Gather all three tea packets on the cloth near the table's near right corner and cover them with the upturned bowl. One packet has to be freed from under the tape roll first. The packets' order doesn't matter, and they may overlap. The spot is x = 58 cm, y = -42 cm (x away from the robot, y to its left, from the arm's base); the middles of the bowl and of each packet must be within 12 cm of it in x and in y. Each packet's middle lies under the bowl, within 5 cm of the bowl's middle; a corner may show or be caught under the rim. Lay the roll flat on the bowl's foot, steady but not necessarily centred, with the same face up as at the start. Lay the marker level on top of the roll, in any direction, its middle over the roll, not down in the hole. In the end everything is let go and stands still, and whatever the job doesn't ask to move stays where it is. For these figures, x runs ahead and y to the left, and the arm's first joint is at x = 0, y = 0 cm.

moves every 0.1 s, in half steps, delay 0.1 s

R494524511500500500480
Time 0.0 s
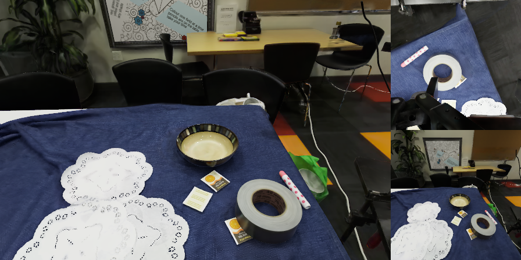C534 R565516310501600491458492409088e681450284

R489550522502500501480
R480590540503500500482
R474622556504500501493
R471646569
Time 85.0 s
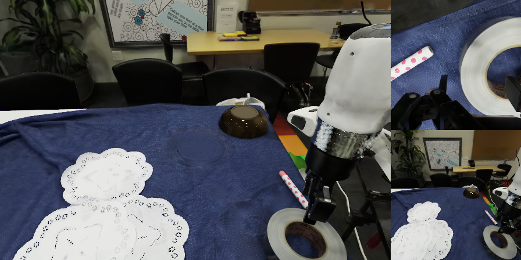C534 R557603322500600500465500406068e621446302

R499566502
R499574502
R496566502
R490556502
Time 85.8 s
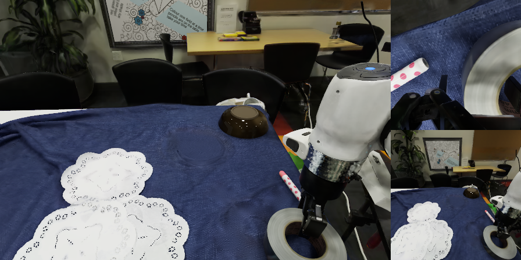C534 R558616322500600500465500406067e608452306

R493500502500500500460
R494502501500500500460
R497502500500500500460
R500502500500500500463
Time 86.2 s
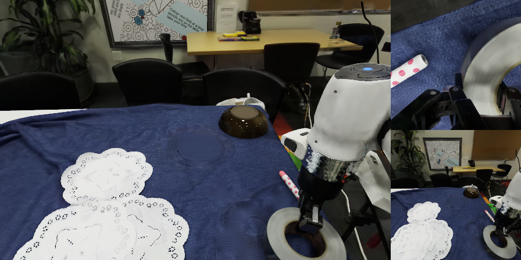C534 R557616322500600500465500406037e607452306

R500502500500500500463
R500502500500500500463
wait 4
R500488500
R500472500
R500458500
R500442500
R500442500
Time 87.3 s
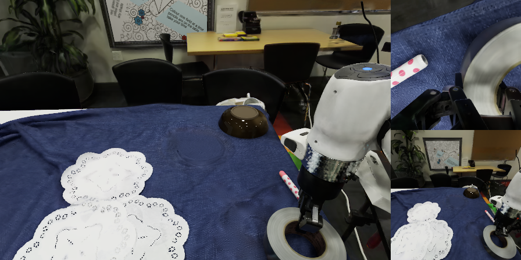C534 R557616322500600500465500406037e608452306

R500446500
R502452501
R506460499
R506464499
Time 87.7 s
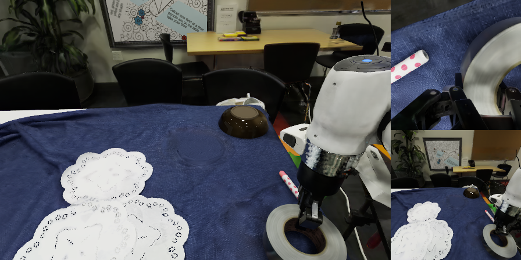C534 R556613322500600500465500406037e610451305

R507466498
R504466501
R499468502
R496474502
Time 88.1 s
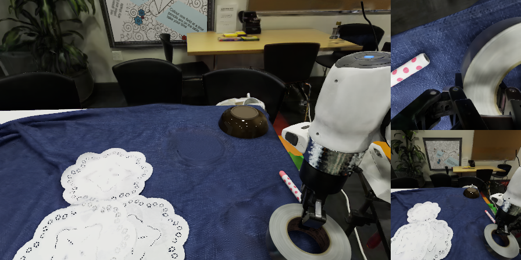C534 R558611322502600500465500406037e612449305

R495484503
R496492502
R497502503
R497506503
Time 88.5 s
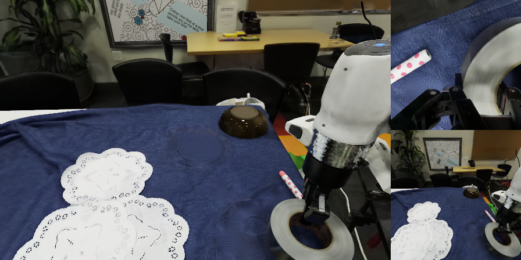C534 R557608322500600500465500406037e616448303

R496508502
R497508500
R496506499
R496506499
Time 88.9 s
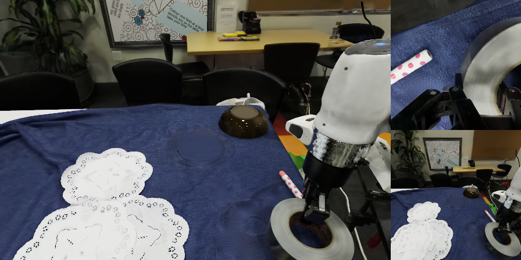C534 R558608322500600500465500406037e616447303

R497506500
R496506502
R495506503
R493504502
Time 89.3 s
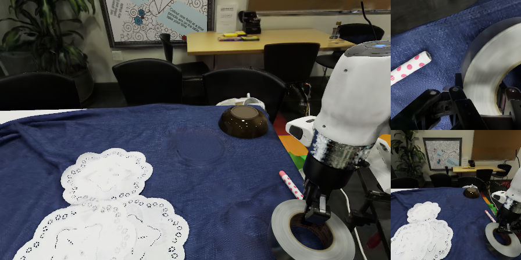C534 R558608322500600500465500406037e616448303

R493502502
R496500502
hold
hold
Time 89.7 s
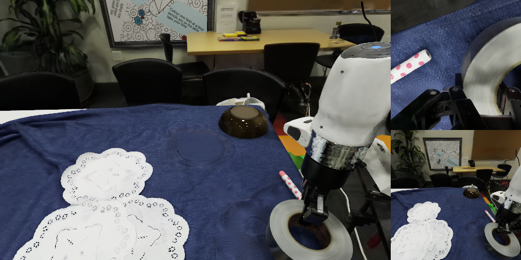C534 R557609322500600500465500406037e615448304

hold
R498488524
R499476548
R498458581
R502442608
R504430623
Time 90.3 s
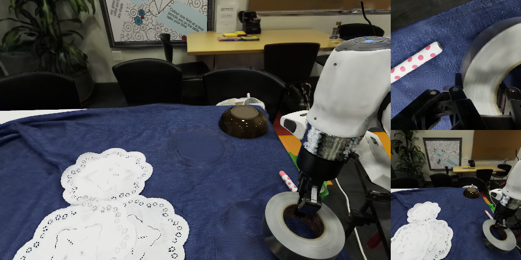C534 R556607329499600501464501407037e616448305

R505422626
R506426624
R504434623497498497490
R503450628497504497490
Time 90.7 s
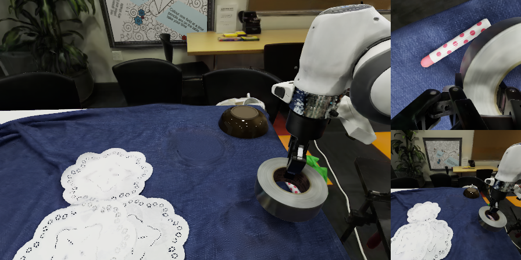C534 R556598349499600502463501407037e621446308

R501464633497508497490
R500478638497512497490
R498494644495514496490
R495504644494514498490
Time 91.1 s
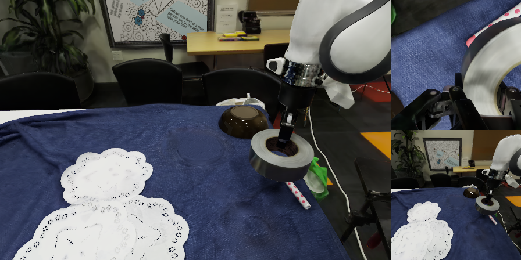C534 R556592369499600503458502409037e622447312

R489510644494516498490
R485512643493516499490
R482510644493516499490
R479510644492516501490
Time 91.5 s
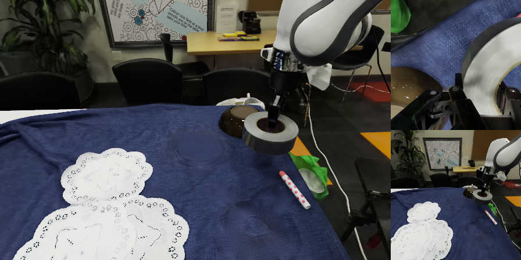C534 R557591392501600504450504414037e617452320

R479510644492516501490
R478510646490516502490
R478510646490516502490
R477510647490516502490
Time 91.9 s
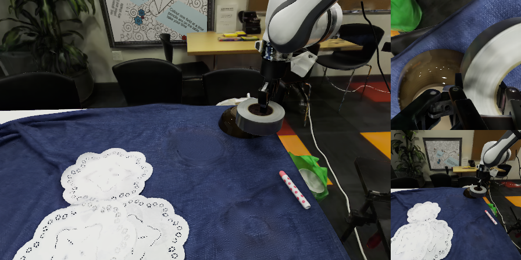C534 R557591414502600504442504419037e611459330

R476512649492516504490
R473514636492516504490
R473516623492514504490
R472532584491510505490
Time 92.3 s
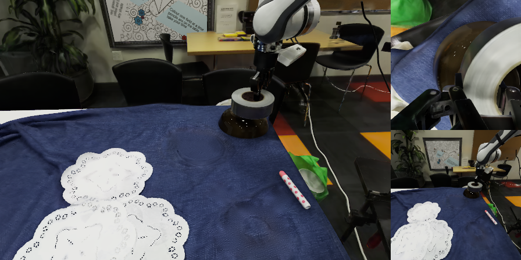C534 R557591436502600504435505425037e607469340

R474546551491506505490
R475550518491504505490
R476546501491502505490
R478538495491502505490
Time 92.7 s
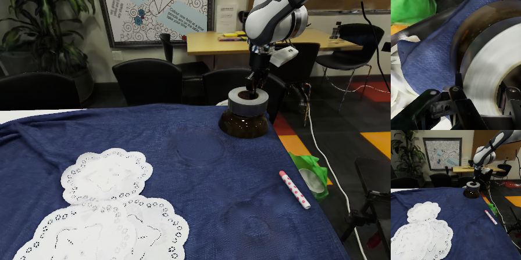C534 R557596445503600504432505427037e604477347

R479530493492502506490
R479520493494502508490
R481514492492502509490
R482514490494502508529
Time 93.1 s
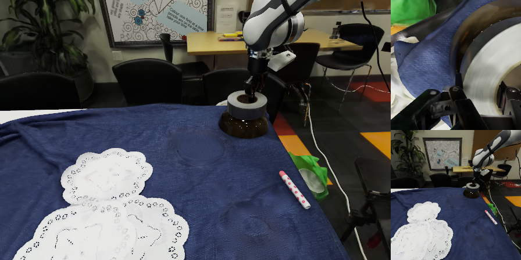C534 R556599446504600503432505426038e603480348

R482514490494502508529
R482512490494502508529
R483516489492502506521
R490520487492500506511
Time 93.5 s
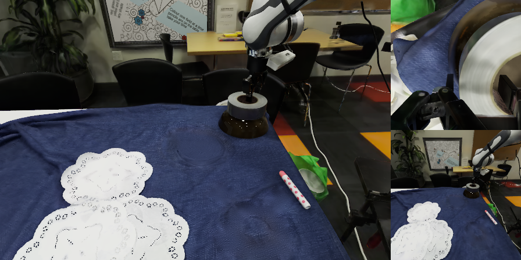C534 R555598446502600503432504427060e603480348

R496520489493498502500
R501514493
R501508498
hold
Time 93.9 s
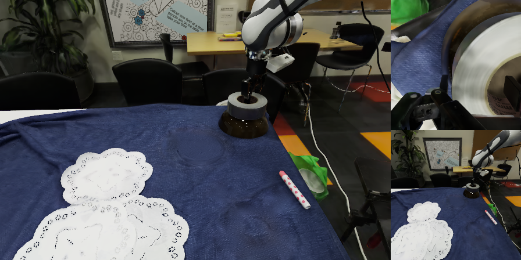C534 R554601445501600501432501427067e603481349

hold
hold
hold
hold
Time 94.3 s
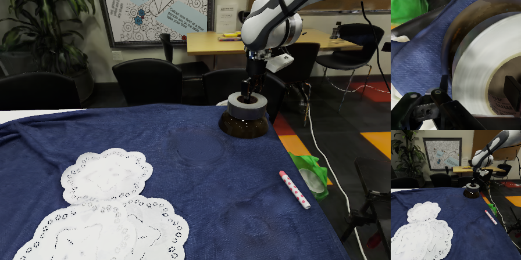C534 R554601445501600500432501427067e603482349

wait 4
R501474498
R501448498
R502414491500502500484
R506384484500502500484
R515400437501512498486
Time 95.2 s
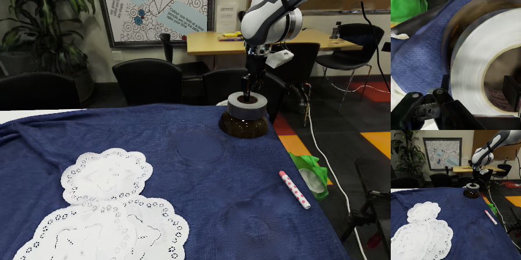C534 R553596445500600500432500426059e604479348

R522428391501522498500
R531464344501532496500
R537488318501536496500
R542498309504538495500
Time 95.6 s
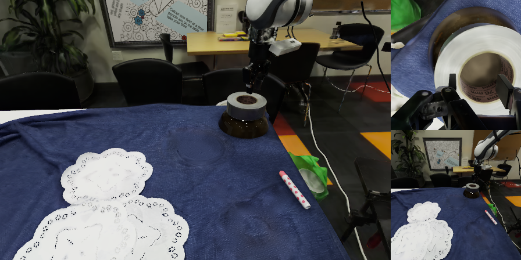C534 R552586434499600498426498433050e607469340

R549498307505538497500
R553496310505538497500
R553492310507538498500
R553490313507536498500
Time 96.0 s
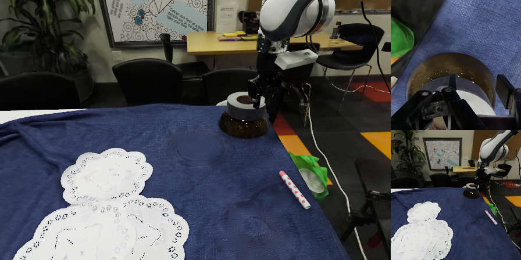C534 R554588408500600497415499447050e611458327

R551490313506536499500
R548492314507536501500
R547492318506538502500
R545512324506536502500
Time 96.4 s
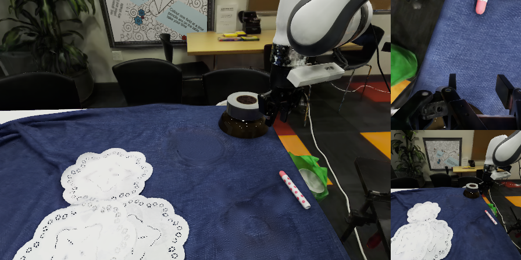C534 R558589382502600498407501463050e619449316

R541530331506532502500
R535566360506522502500
R529596389505514504500
R524600421505508504500
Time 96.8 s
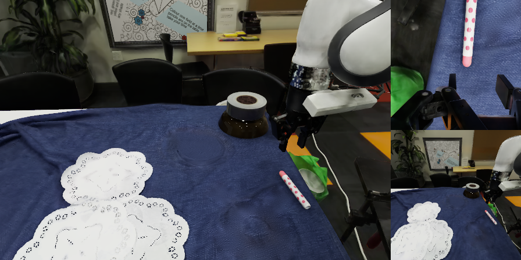C534 R562595359502600498403501476050e623446309

R518598444503506503500
R510568469504504501500
R504540485
R504516495
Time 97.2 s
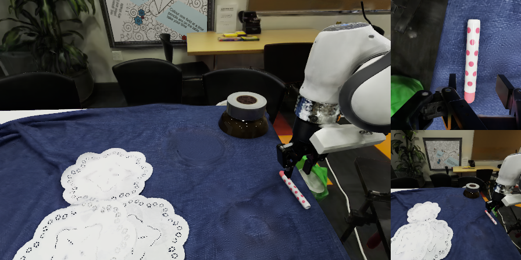C534 R564607351502600499402501478050e616449310

hold
hold
R501498496
R502500494
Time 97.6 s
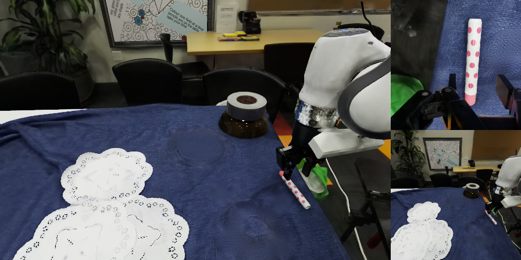C534 R564609351501600500402501479050e614450311

R505500494
R504498495
R504498498
hold
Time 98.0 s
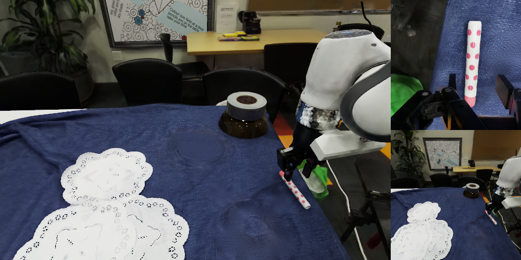C534 R564609350501600500402501478050e614450311

R502496501
R502496501
R500496500
hold
R501520498
R501544498
R500558497
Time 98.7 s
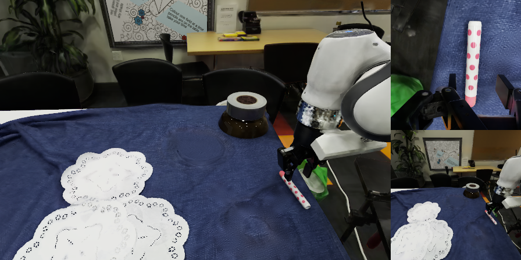C534 R564609350500600500402500480050e614450311

R498568499
R497566500498494499500
R496560505498494499500
R491546508
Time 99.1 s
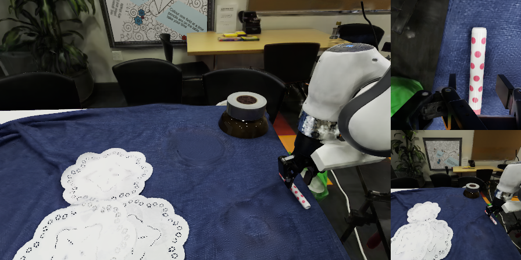C534 R566615349500600501402500480050e609453313

R488534508
R486524507498496499460
R486518504497496500460
R488516505497496500460
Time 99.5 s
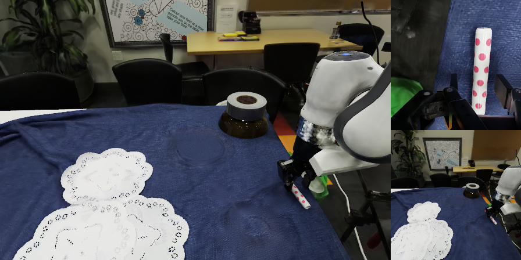C534 R566618350500600501402501480042e607455315

R492516504497496500464
R496514505498498499474
R499508502498498499484
R500504500498498499484
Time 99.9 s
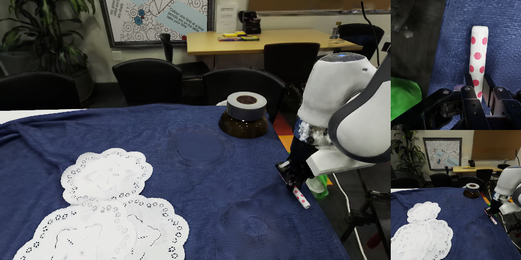C534 R564619350500600500402500479017e606456316

R500504500498498499484
R501504498
R503504497
R503504497
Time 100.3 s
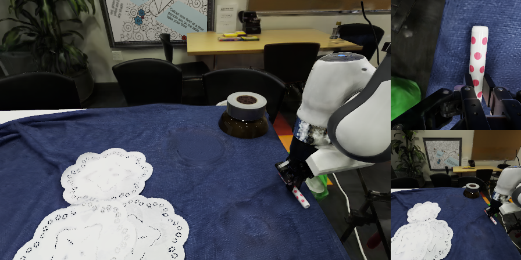C534 R564619350500600500402500478017e606456316

R503504497
R503504497
R503504497
R503504497
R503504497
R503504497
R503504497
R503504497
R503504497
R503504497
R503504497
R503504497
R503504497
R503504497
R501476498
R503450500
R495416522
R486386545
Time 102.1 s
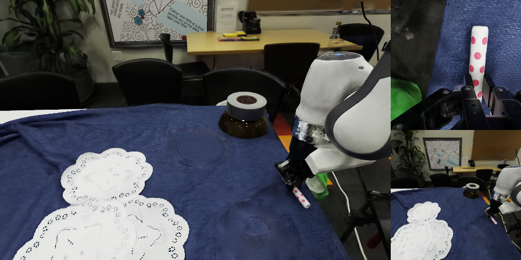C534 R564618350501600498403501478017e607455316

R471362579
R464350603505504504490
R459352619505504504490
R458358626503504503490
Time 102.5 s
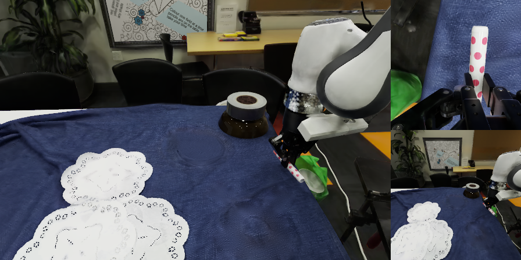C534 R560603362501600498403501476017e615450313

R457380636
R456398648
R453430661
R448458670
